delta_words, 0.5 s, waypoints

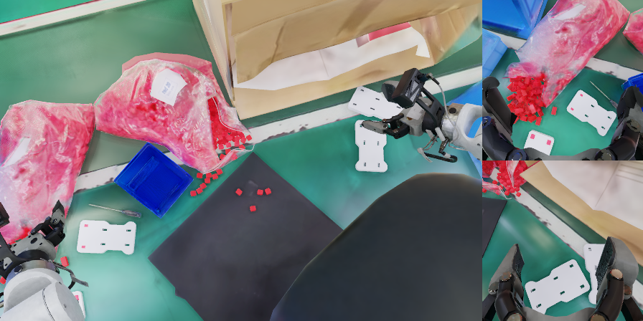R 278 882 379, -78 47 42, 51 6 86, 89. L -387 815 122, -44 60 66, 84 1 55, 120. Camera 1024, 0 96 28, 100 0 0

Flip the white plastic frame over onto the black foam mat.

R right 102 down 74 away 32 tipnear 20 ccw 4 tipright 25 close 1
